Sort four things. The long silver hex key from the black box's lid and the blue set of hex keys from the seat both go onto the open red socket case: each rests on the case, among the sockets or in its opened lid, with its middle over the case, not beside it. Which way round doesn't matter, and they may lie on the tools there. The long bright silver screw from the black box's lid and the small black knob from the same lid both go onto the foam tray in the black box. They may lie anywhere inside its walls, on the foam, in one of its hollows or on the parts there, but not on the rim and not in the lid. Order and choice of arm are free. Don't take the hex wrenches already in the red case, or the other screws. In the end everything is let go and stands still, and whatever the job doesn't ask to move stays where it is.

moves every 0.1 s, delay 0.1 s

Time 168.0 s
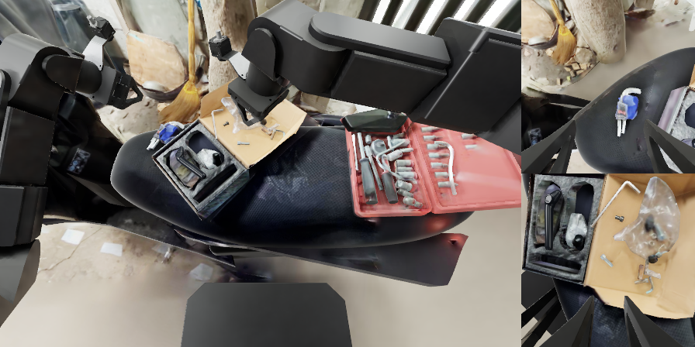C560 R497585330480597512553501585030e582538309 L428590356517580557591509460068e400580257

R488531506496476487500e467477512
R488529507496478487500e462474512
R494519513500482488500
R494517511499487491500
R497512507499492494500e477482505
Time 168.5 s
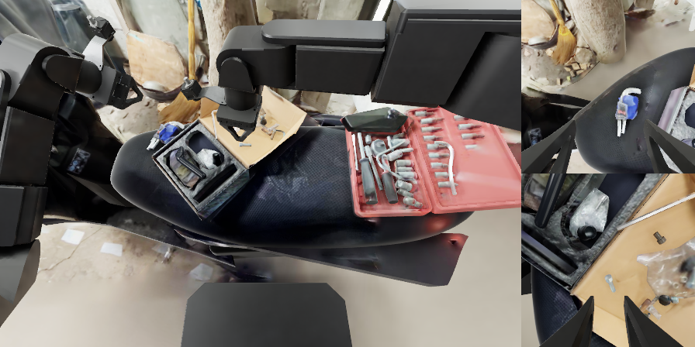C560 R492599331496600500514501599030e569531313 L428590356517580557591509460068e400580257

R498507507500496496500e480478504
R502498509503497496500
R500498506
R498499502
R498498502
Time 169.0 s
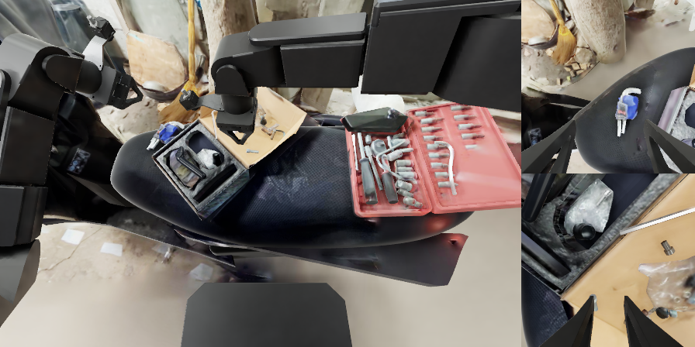C560 R492601332500600500510500599030e564527314 L428590356517580557591509460068e400580257

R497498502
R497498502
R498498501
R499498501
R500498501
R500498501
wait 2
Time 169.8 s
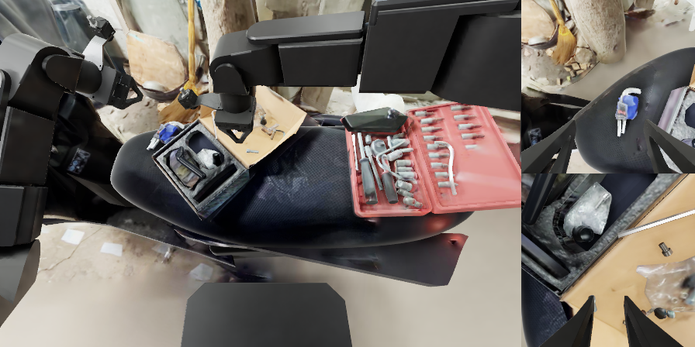C560 R491601332500600500510500599030e563526314 L428590356517580557591509460068e400580257

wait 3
R503500497500502500500
R505500494500504500500
R510500487499505500500
R513500482499506501500e513488500
R514501484499505501500e511485500
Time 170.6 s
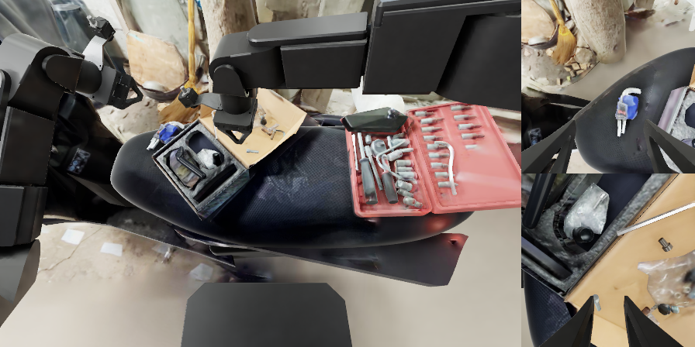C560 R492601329498600499521502598030e565526314 L428590356517580557591509460068e400580257

R513499489501501498500
R505499491
R502500493
R503500496
R503500496
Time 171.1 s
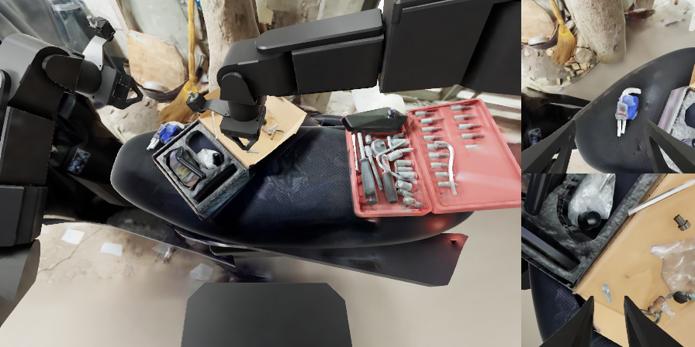C560 R495601327500600500522500598030e567522314 L428590356517580557591509460068e400580257

R503501496
R503500496
R502501497
R501501498
R500501498
hold
